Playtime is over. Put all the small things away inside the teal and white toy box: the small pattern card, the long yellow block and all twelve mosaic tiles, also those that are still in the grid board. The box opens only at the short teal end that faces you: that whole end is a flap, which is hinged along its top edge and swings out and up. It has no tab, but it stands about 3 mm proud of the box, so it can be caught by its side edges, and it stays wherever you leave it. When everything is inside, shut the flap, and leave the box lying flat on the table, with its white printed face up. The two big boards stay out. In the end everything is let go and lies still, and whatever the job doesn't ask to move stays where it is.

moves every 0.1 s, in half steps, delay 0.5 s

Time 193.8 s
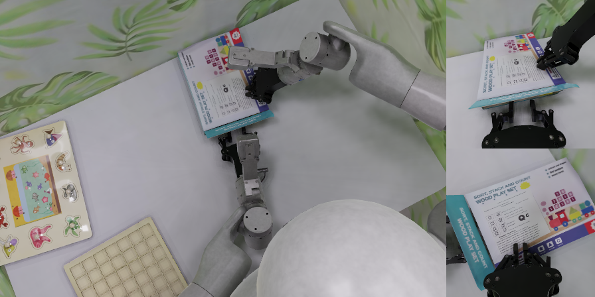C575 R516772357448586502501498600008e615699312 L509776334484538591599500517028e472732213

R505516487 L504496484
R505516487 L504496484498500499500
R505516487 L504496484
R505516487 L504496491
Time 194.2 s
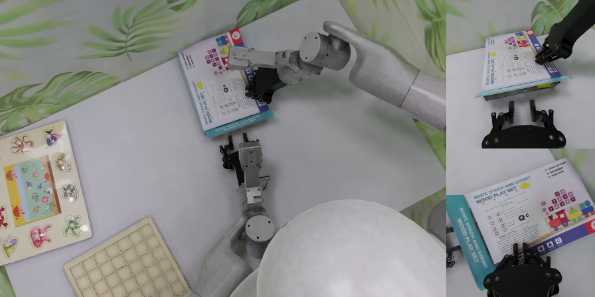C575 R516772357448586502501498600008e615699312 L510775329485540590599500517028e471732209

R505516487 L502500496
R505516487
R505516487
R505516487
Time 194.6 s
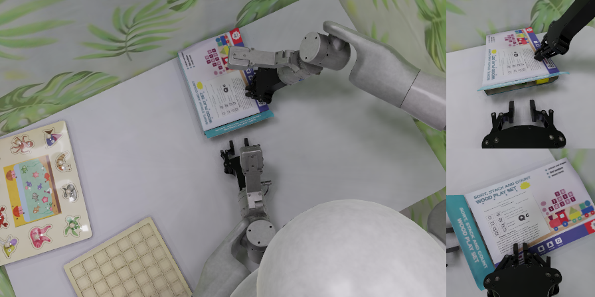C575 R516772357448586502501498600008e615699312 L511774326485541590599500517028e471732207

R505516487
R505516487
R505516487
R505516487
R505516487 L503474503494502499482
R505516487 L502448505488504497482
R505516487 L498422519486504496488
R505516487 L495416528486504498500
R505516487 L494436550493502497500
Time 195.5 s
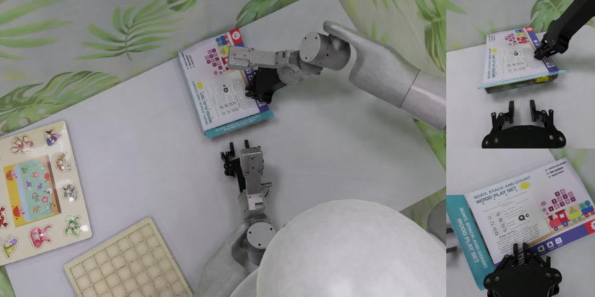C575 R516772357448586502501498600008e615699312 L511774325485541590599500517028e470732207

R505516487 L492464564
R505516487 L492500553
R505516487 L495518537
R505516487 L500536515502500501500
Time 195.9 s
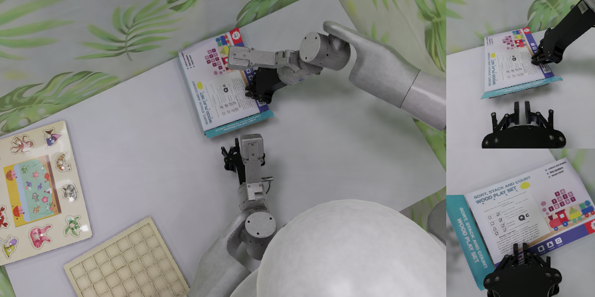C575 R516772357448586502501498600008e615699312 L511765326488551585599501513010e470731209

R505516487 L506542502506500501500
R505516487 L510540487
R505516487 L508534477
R505516487 L508526482
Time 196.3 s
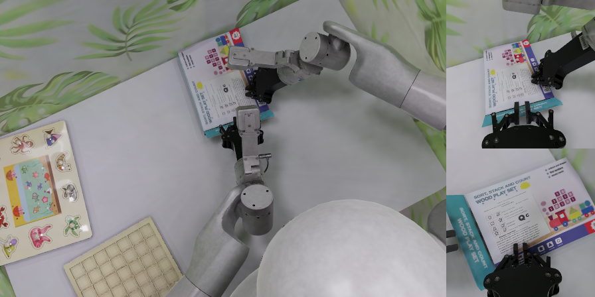C575 R516772357448586502501498600008e615699312 L510760336489552585599500513010e471732216

R505516487 L506528485
R505516487 L504528491
R505516487 L501530492
R505516487 L499530497
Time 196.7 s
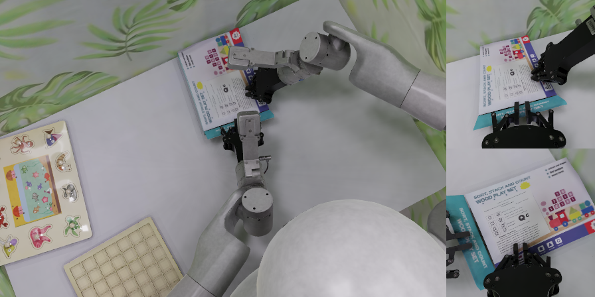C575 R516772357448586502501498600008e615699312 L511766336489550586599499513010e471732216

R505516487 L499532502
R505516487 L496526509
R505516487 L497518512
R505516487 L498510510
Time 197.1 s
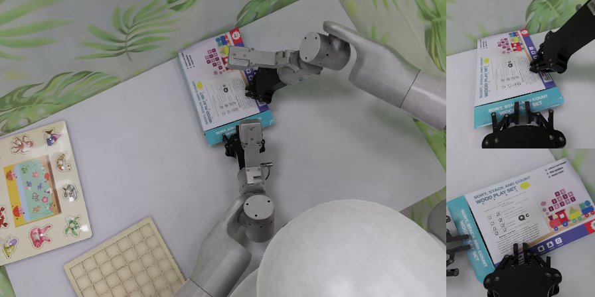C575 R516772357448586502501498600008e615699312 L512771334489550586599499513010e472732214

R505516487 L498506510
R505516487 L498504510
R505516487 L495502511
R505516487 L495502513
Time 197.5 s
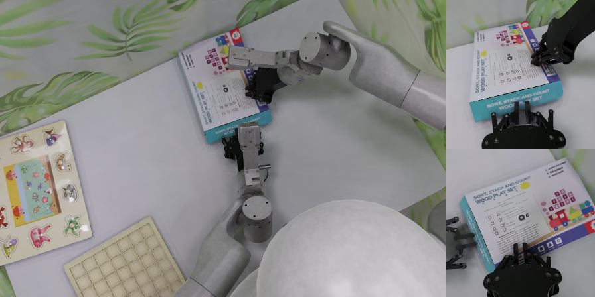C575 R516772357448586502501498600008e615699312 L512777335489550586599499513010e472732215

R505516487 L496500514
R505516487 L496498514
R505516487 L498498510e493496517
R505516487 L498498506e493496512
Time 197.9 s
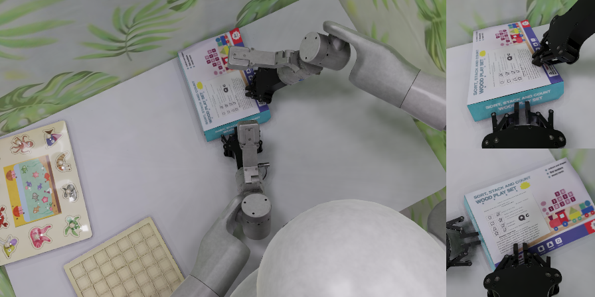C575 R516772357448586502501498600008e615699312 L511778336489550586599500513010e473732216

R505516487 L497498503
R505516487
R505516487
R505516487
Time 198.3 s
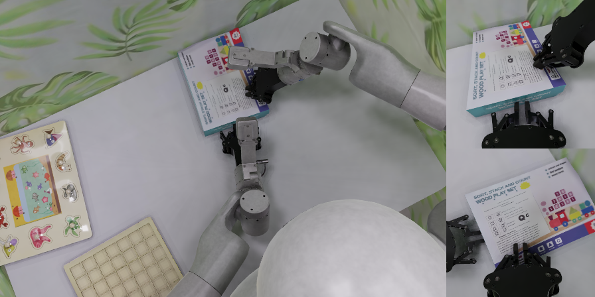C575 R516772357448586502501498600008e615699312 L511778338489550586599499513010e473732217

R505516487
R505516487
R512492488 L500494478497500501500
R517468490 L502488455496500500500
R529454504498498499540 L509482443492500499500
R532450518502498501540 L512480446490500498500
R533460519502500501540 L512478457491500496500
R525468513502500501532 L508482466493500497500
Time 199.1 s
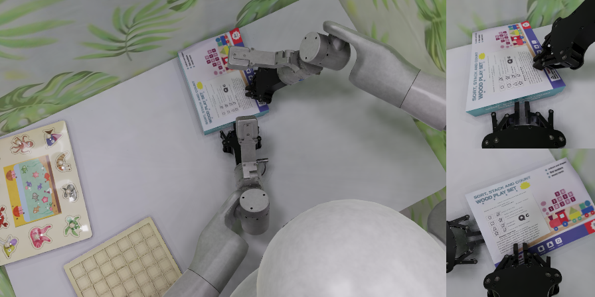C575 R516772357449586502501499600008e616698312 L510778338489550586599500513009e471731218

R521476511502498501520 L506482476494500499540
R518482510502498501509 L506484481494500499540
R516486509 L506486485494500498540
R510488507 L505490487494502498531
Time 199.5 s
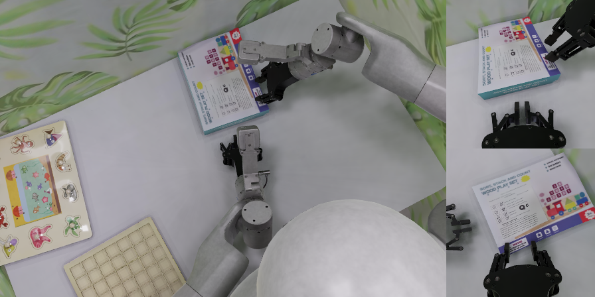C575 R522765357450587500500501600045e620694312 L511774329489555583599500513009e470731212

R508488506 L504490486496500498519
R508488506 L503490488496500498509
R510488507 L505492487
R508488506 L502492490
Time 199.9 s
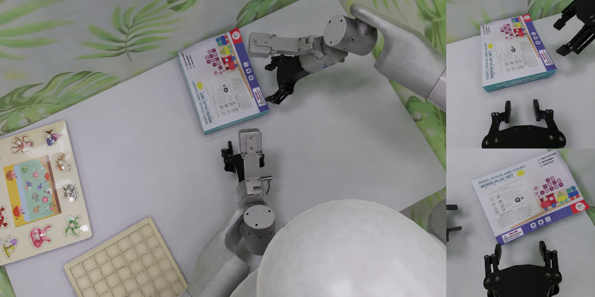C575 R527762359451587500500500600070e623691312 L511770324489558580599501513045e469731209

R503492503 L503496493
R497494501 L504500495
R496494500 L503502497
R496494500 L503502497
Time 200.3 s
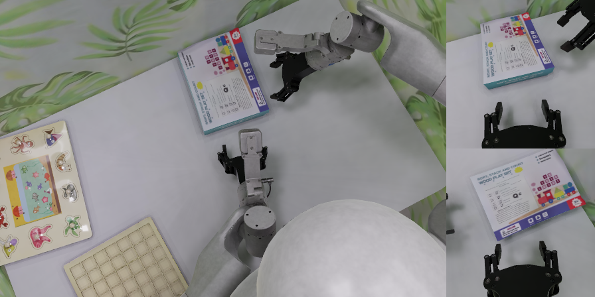C575 R530761360451587500500500600070e625690311 L512768322489560579599500513070e469731209

R496494500 L503502497
R496496500 L503502497
L503502497
hold
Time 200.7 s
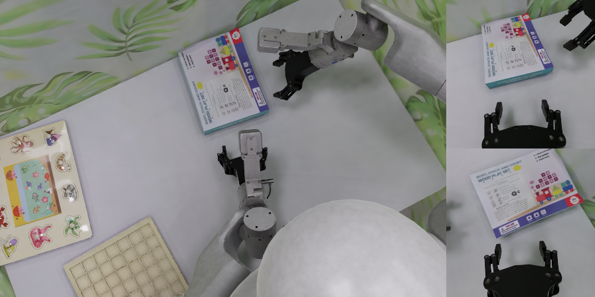C575 R531760360451587500500500600070e626689311 L512767322489560579599500513070e469731208

hold
hold
hold
hold
hold
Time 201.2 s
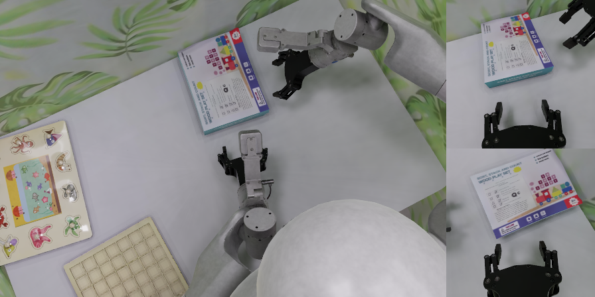C575 R531759360450587500500500600070e626689311 L512767321490561579599500513070e469731208

hold
hold
hold
hold
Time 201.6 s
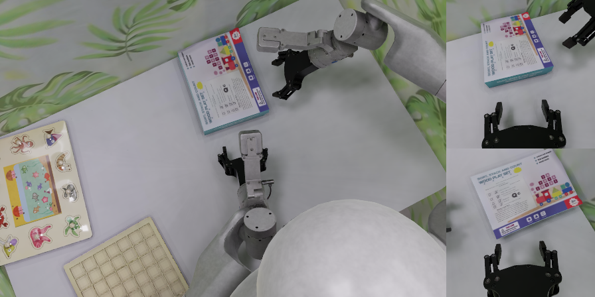C575 R531759360450587500500500600070e626689311 L512768321490561579599500513070e469731208

hold
hold
hold
hold
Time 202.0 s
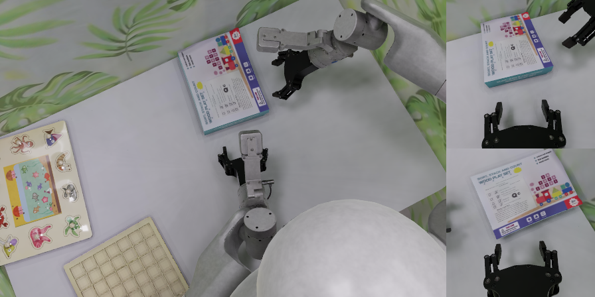C575 R531759360450587500500500600070e626689311 L512768321490561579599500513070e469731208

hold
hold
hold
hold
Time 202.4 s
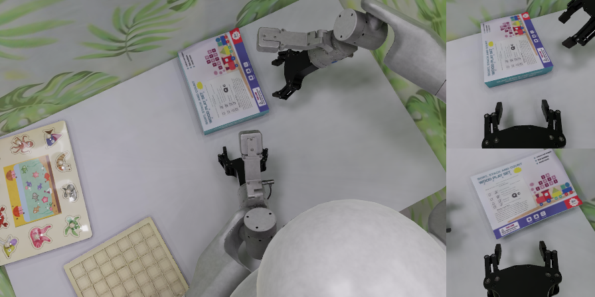C575 R531759360450587500500500600070e626689311 L512768321490561579599500513070e469731208

done
